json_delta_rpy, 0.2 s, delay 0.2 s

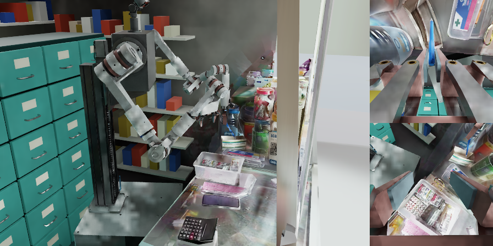R 424 -172 278, -2 62 -79, 93 31 21, 59. L 539 141 171, 3 0 -100, -28 -96 -1, 9. Base. Camera 387 -1648 811, -5 94 -34, 100 5 0

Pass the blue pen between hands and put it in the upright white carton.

{"right": {"grip": 0.77}, "left": {"position": {"x": -1.0, "y": 5.1, "z": -3.8}, "rotation": {"roll": -0.2, "pitch": 0.3, "yaw": -8.0}, "grip": 0.01}}
